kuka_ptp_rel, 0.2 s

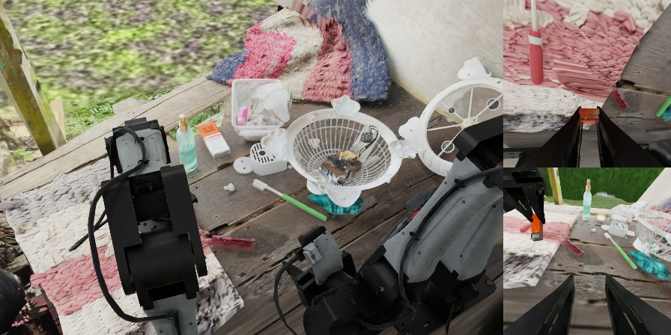R joints 86 80 20 -8 67 60, 170 -42 72, 93 8 -37, 12 -99 10, 44. L joints -15 110 82 -65 9 -32, 322 115 69, -10 -14 -99, 30 -95 11, 21. Camera -227 280 896, 57 -33 -75, -51 -86 -1

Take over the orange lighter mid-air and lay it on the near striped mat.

R: PTP_REL {A1 -0.29, A2 -0.18, A3 -0.13, A4 0.32, A5 -0.14, A6 -0.36}
R: GRIP(44.4)
L: PTP_REL {A1 4.21, A2 0.44, A3 -1.02, A4 -1.56, A5 1.43, A6 -0.35}
L: GRIP(0.0)
